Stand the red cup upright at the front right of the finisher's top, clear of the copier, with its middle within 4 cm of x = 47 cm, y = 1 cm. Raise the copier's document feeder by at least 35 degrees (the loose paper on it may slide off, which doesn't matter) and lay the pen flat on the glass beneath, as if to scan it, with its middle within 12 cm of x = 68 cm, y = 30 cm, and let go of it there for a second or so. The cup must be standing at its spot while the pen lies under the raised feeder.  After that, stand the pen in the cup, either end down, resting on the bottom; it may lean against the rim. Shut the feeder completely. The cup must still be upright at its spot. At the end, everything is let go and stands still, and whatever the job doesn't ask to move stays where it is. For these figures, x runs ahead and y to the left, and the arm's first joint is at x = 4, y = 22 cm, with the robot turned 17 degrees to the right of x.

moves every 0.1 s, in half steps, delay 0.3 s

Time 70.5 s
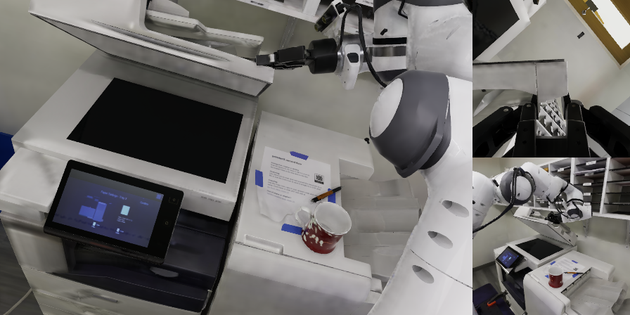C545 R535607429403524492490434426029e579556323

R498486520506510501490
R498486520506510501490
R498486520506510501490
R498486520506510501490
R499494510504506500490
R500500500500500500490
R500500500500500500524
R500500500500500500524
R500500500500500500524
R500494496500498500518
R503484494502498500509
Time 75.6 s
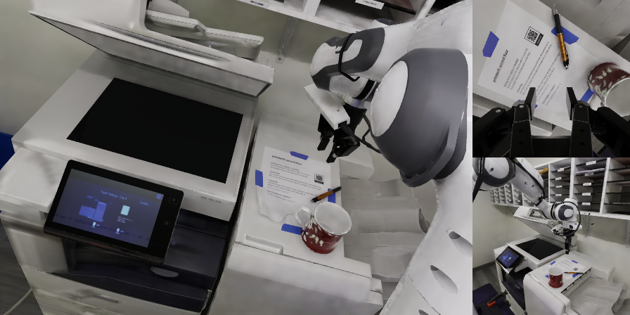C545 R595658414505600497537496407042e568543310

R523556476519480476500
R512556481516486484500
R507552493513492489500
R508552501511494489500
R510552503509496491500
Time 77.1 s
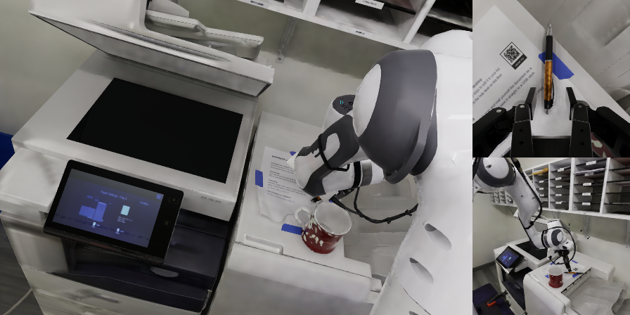C545 R602682407527595517557498418041e566545313

R505504513
R505502513
R505502513
R503502510
R501504508
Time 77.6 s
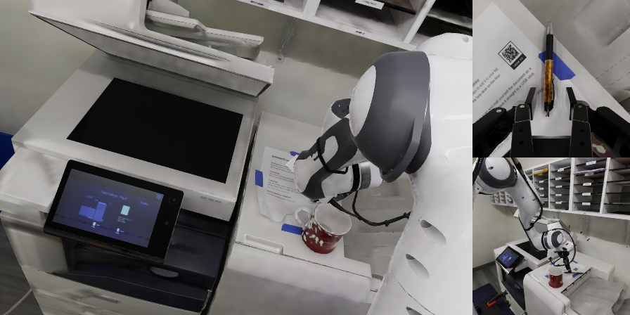C545 R603683407527595518557499418041e565546314

R501502506
R501500506
R504498504
R504498504
hold
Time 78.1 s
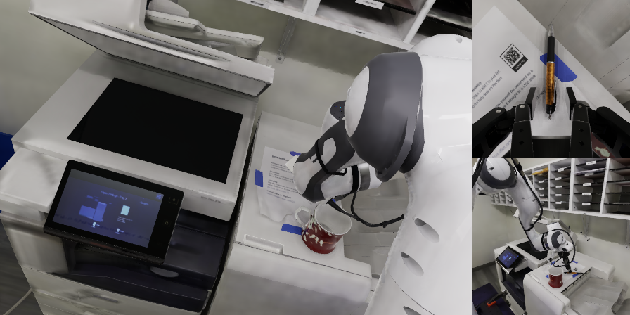C545 R603684408528594519557500418041e565546315

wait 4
R498512498
R498522496
R498524498
R496526500
R498524502
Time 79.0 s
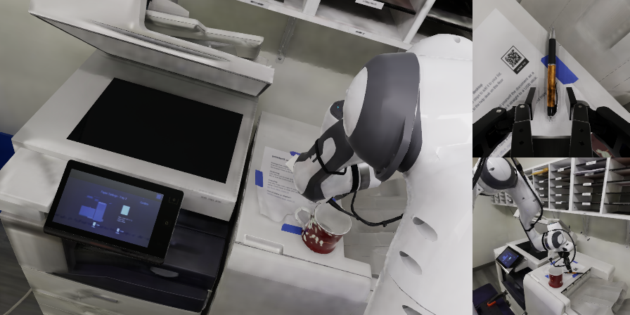C545 R603685409528594519557500418041e565547315

R498520502
R498518502
R498518502500500500500
R498516502
R498514504
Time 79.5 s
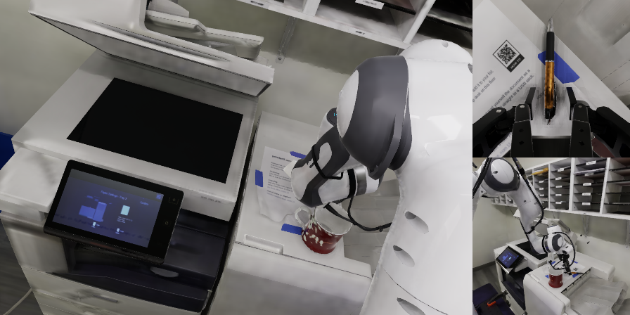C545 R603689408528594519557500418041e564549318

R498512502
R496512502
R496512500500500500460
R496512500500500500460
R498512498500500500462
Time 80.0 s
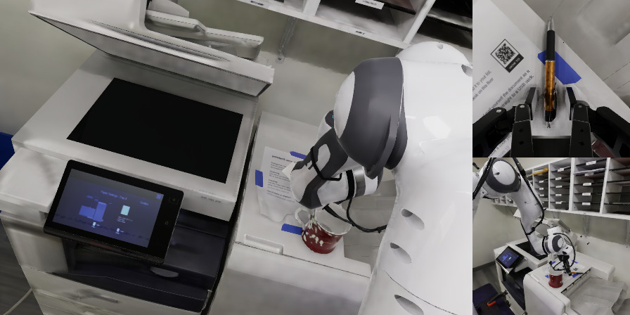C545 R603690408528594519557499418041e564550319

R501514494498502500471
R499514494498502500480
R497514494498500500485
R497514494498500500485
R497514494498500500485
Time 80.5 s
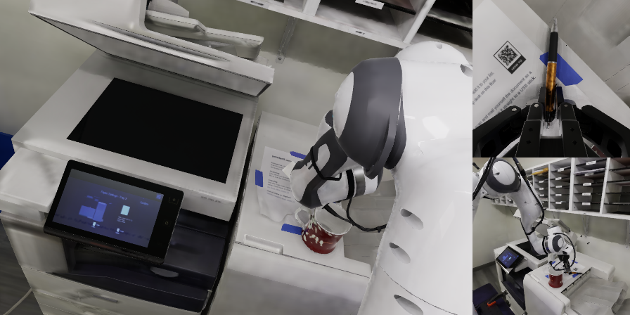C545 R603690409528594519557500418016e564549318

R497514494
R497514494
R497514494
R497514494
R497514494
R497514494
R497514494
R497514494
R497514494
R497514494
R497514494
R497514494
R497490494
R497466494
R480434498498496500490
R464400500498492500490
R435402505498484500490
R415420505498478502490
R401446501498472502490
R396470497496470502490
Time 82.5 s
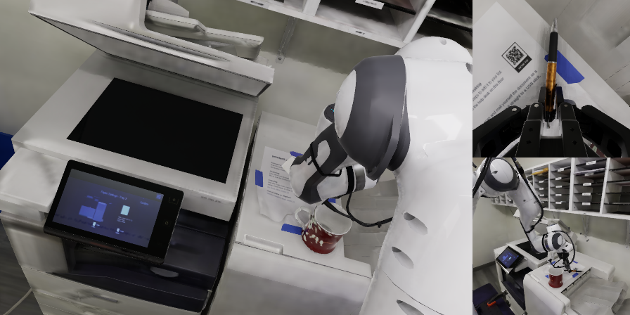C545 R600683411529594520558500419015e563547316

R398482495496468502490
R400484497496468502490
R428482494496476502490
R430480496496476500490
R426480500498474500490
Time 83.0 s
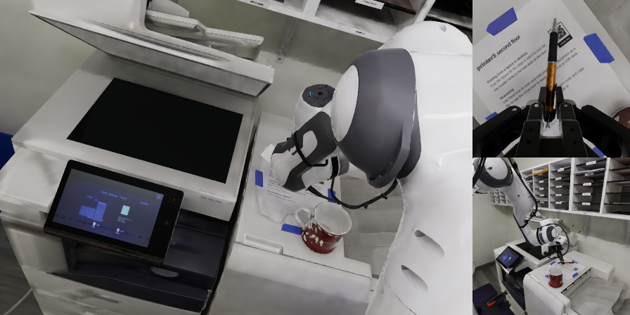C545 R580679415524594525571500430015e559545312

R413480506498470500490
R431478504498476500490
R428478510500474500490
R426480512500472500490
R416482517500470500490
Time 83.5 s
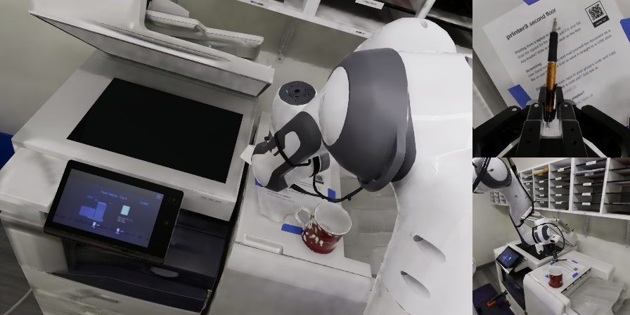C545 R567680416521594526579500438015e556545312

R434482515500476500490
R430486516500474500490
R425488520500472498490
R413490523498470498490
R431490521500476500490
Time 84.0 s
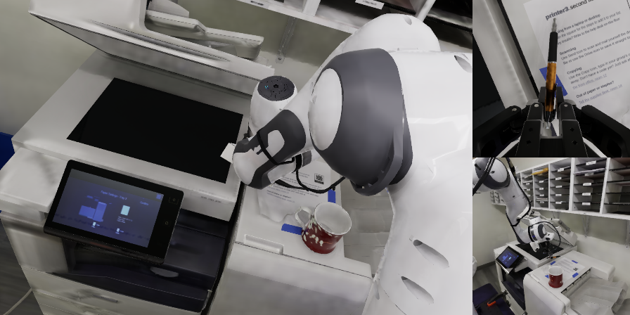C545 R554679418517594529586500449015e554545312

R429490520498476500490
R427490522498474498490
R415490523498470498490
R405492524498468498490
R401492523498468498490
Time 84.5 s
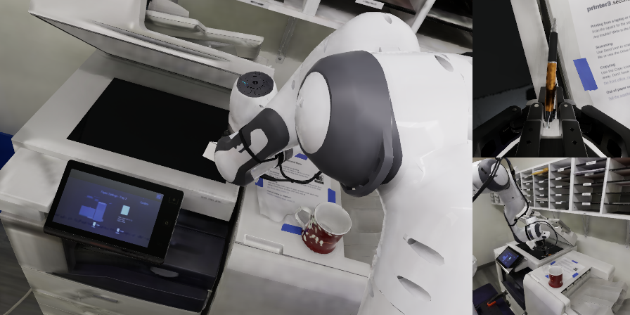C545 R540679420513594531592500461015e551547314

R427492520498476498490
R440496518498480498490
R450502517498480498490
R460510514498484498490
R466518512498486498490
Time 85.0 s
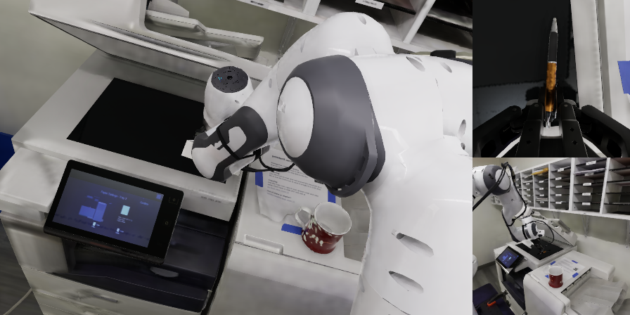C545 R523680424508594534597500476015e547550317

R479518510498488498490
R485516510498490500490
R491508511500492500490
R491502511502492500490
R493498509502494500490
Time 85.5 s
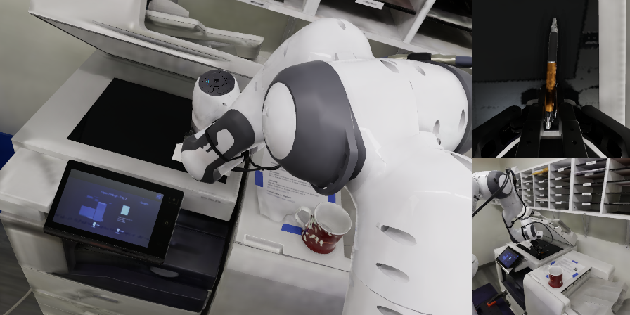C545 R519685424508594532598499480015e545553319

R493498505500494500490
R495498506500494500521
R495498506500494500521
R495498506500494500521
R496498504500494500513
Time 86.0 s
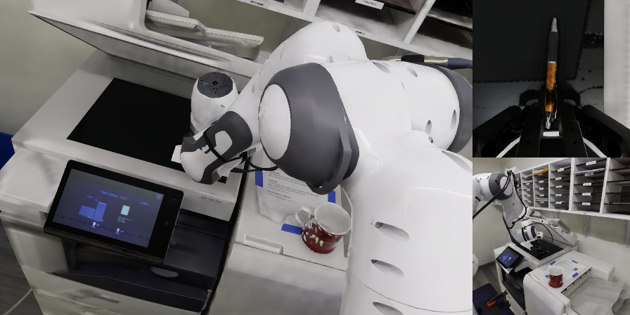C545 R519686425507594533598499480015e545554320

R496496504500494500500
R496496504
R496496502
R496496502
R496496502
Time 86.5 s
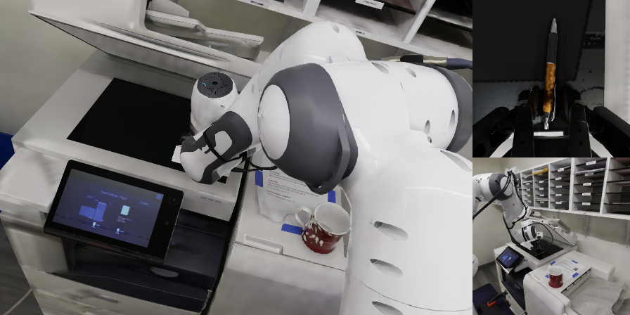C545 R518686425507594533598499482036e545554321

R498496500
hold
hold
R500482496502502502500
R499466490504500500500
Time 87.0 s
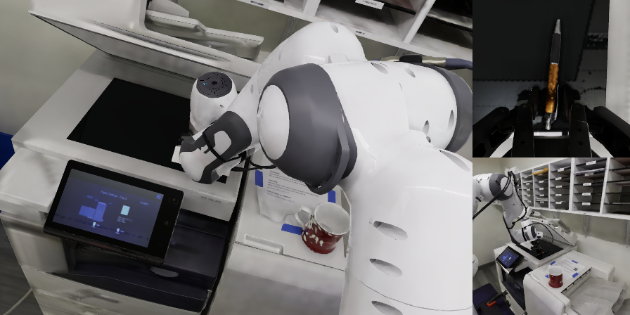C545 R518686425507594533599499484036e545554321

R500464486514500498504
R502464480523500494500
R505474474531502493500
R504484466533504494500
R502490466529506495500
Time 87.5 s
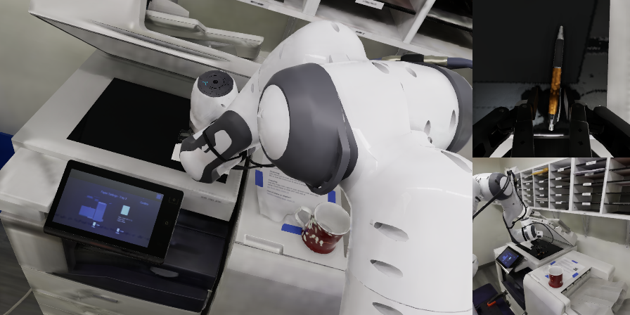C545 R517683427506592538599500485040e542554319

R501494472523506496500
R500498482514504500500
R503498488508504501500
R507498491
R511494493
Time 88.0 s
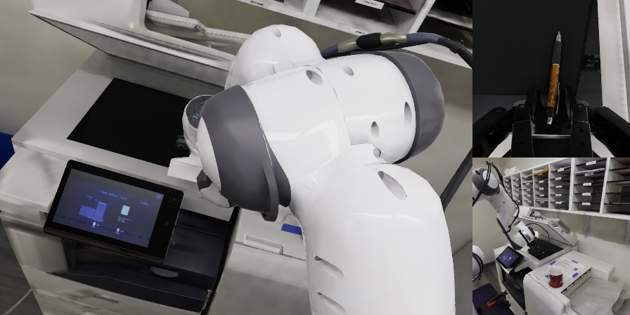C545 R516682424509584553599499485040e530554313

R509492493
R505494490
R501496490
R497498492
R499498494
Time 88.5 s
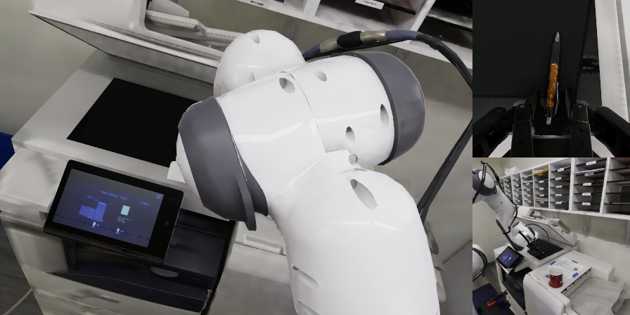C545 R518682424510583555599499484040e526555312

R500498496
R502496498
R502496500
R500496500
hold
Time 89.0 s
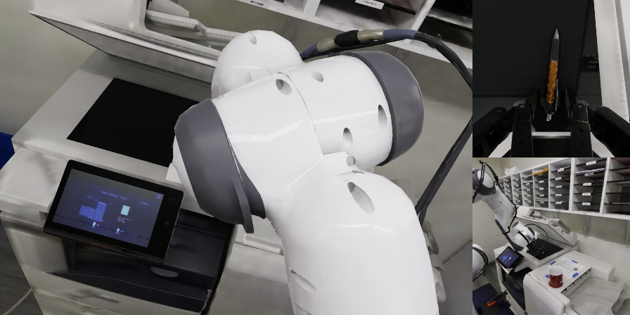C545 R517682423510583555599500483040e526555311

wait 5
R500510496500502498500
R501520494500504498500
R499524492500506500500
R499528494500508500500
R498528500500508500500
R500528502502508498500
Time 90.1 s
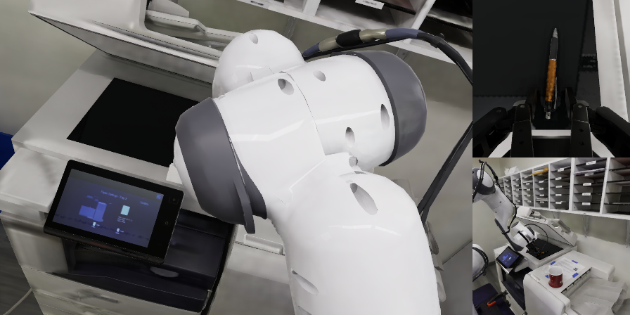C545 R518682422510584554598500482040e525555311

R499522506502506498500
R499518508
R497512510502504498460
R499510512502504500460
R499508512504504500462
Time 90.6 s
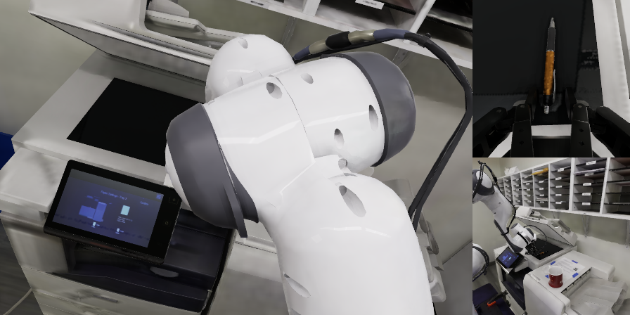C545 R518685420511584553598499480040e524555310

R499508512504504500471
R499508512502502500481
R495508510502502500485
R495508510502500500486
R497508508500500500485
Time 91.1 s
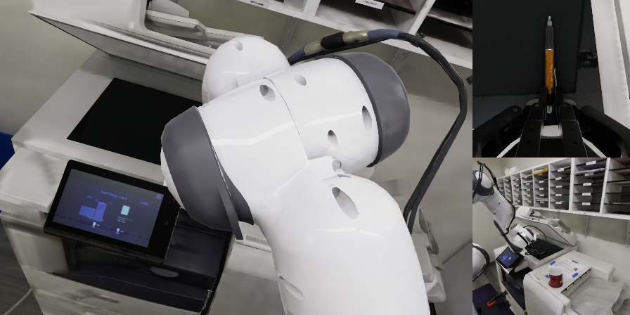C545 R518685420512584554598500478014e523556310

R498508504
R500508500
R500508498
R500508498
R498488486
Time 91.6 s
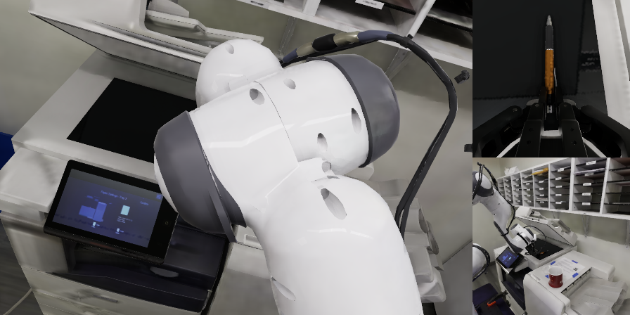C545 R517686422512583554598500478014e522557310

R495468473
R509438453492502503490
R528408433487504505490
R555400424477506510490
R571400419470506513490
R581406420468504517490
R587408423468502515490
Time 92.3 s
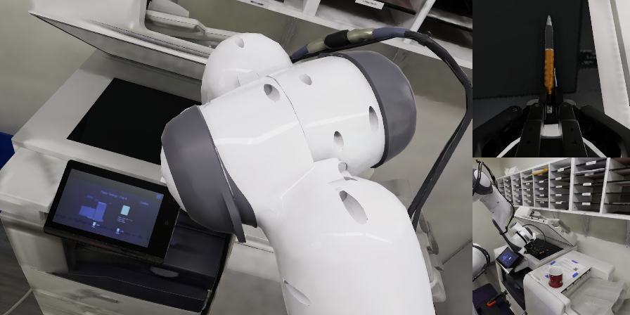C545 R519681419513585552597500474014e528552308

R583414421468500515490
R577420420468500515490
R573424418468500515490
R573426420468500515490
R569428421468500513490
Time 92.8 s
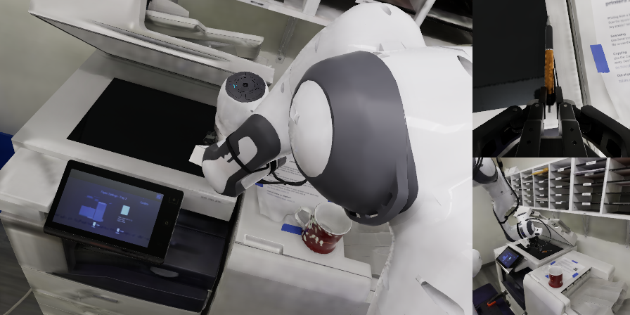C545 R534669411507594534594505466014e549539302

R569428423468500515490
R569428423468500517490
R562430430470500517490
R564430435470500517490
R567430437470502517490
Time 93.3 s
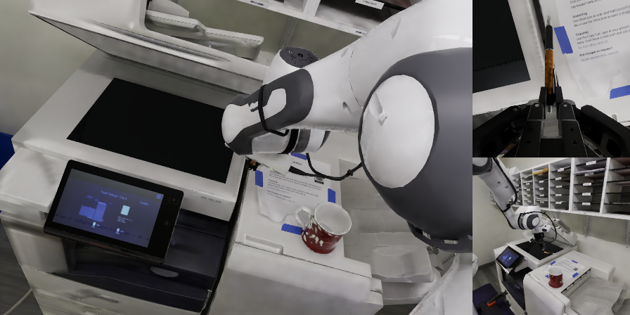C545 R548661401500599514591506459014e558534293

R563436443472500515490
R565436441472502517490
R565434439470502519490
R557438442472502517490
R561436442472504519490
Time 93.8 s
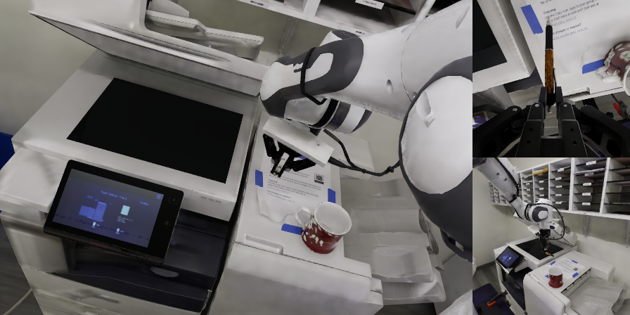C545 R561654391491600496588505452014e562532289

R561436438470504519490
R554442446472502517490
R560444446472504519490
R560446448470504519490
R558452452472504519490
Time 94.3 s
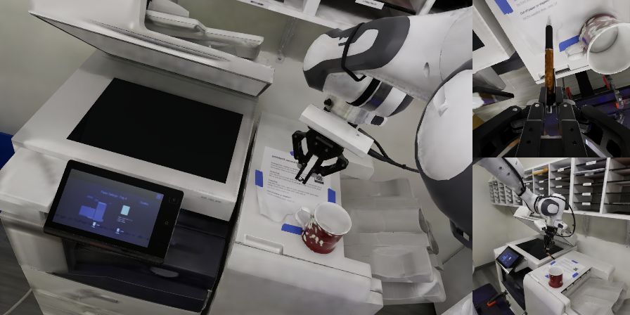C545 R573645381480595476584504445014e566532289

R555454458474504517490
R546458463478502516490
R540460468480500514490
R531464471485500512490
R527466475487500511490
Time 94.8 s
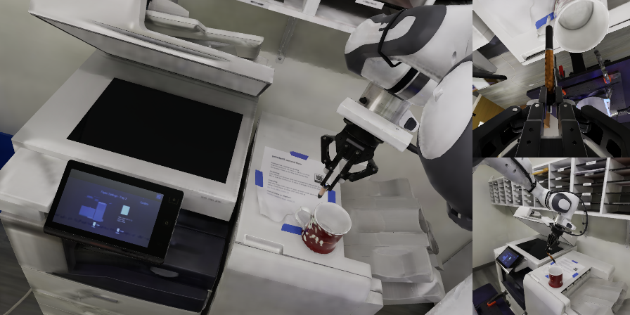C545 R582640373471589464580501440014e568533292

R523468478489498511490
R521472478491498509490
R520476480491498509490
R521480478491500509490
R521480478491500511490
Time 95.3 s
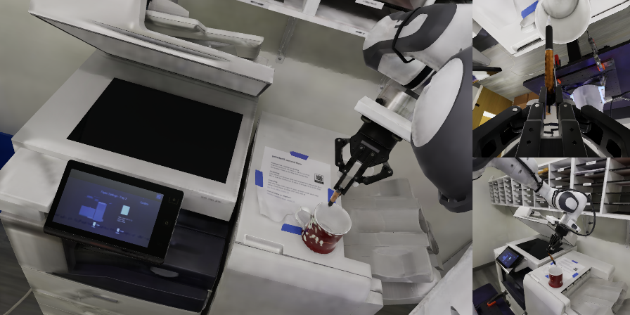C545 R586638370467584457579499438014e569535296

R516480482495498510490
R512478485497498508490
R507476489499496506490
R503474488499496506490
R503474488499496506490
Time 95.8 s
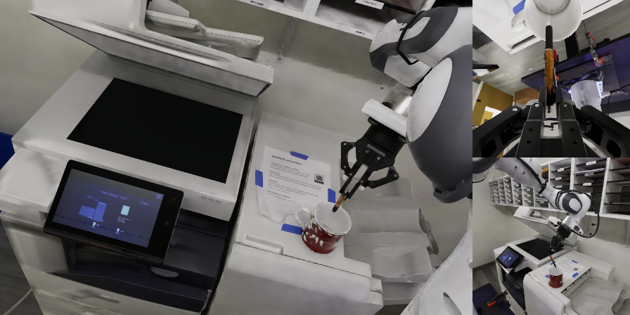C545 R589639369465582454578498437014e570536298

R504474486499496506490
R505478489499498506490
R505484492
R501490494
R496494496
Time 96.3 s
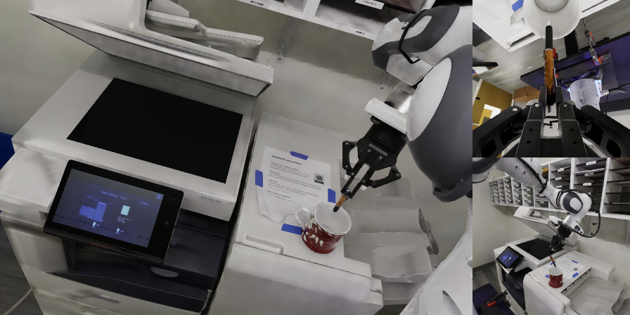C545 R589637368464581453579499438014e570536299

R494498497
R494498499
R494500497
R496502498
R498502498
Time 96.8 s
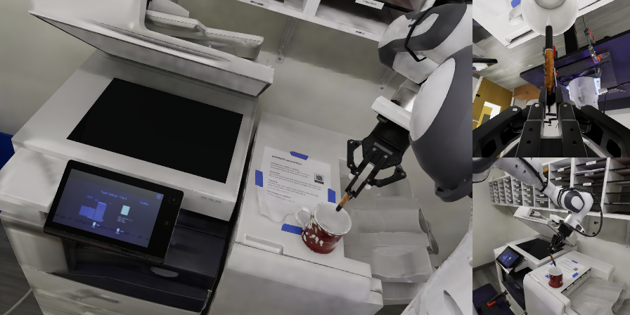C545 R590635368463580453579500439014e571536298

R498502496
R498502496
R498502496
hold
hold
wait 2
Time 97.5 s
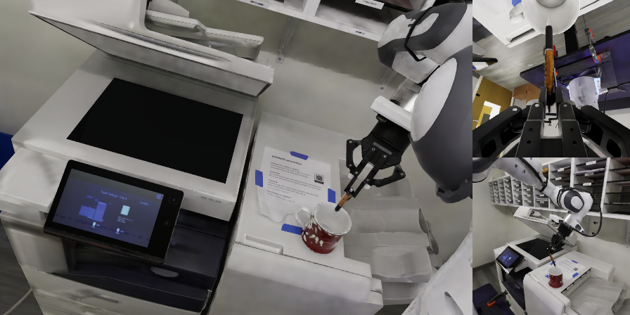C545 R589635367463580453579500439014e571536298

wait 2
R502522504
R504544504
R503572506
R505592507
R505582509
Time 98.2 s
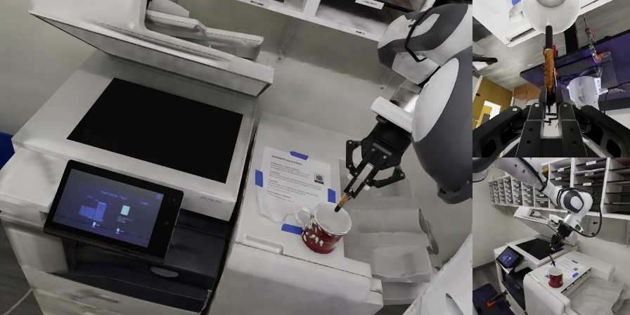C545 R589638367463581454579500438014e571536299

R507582509
R509574511
R509560511
R509554509
R509550509
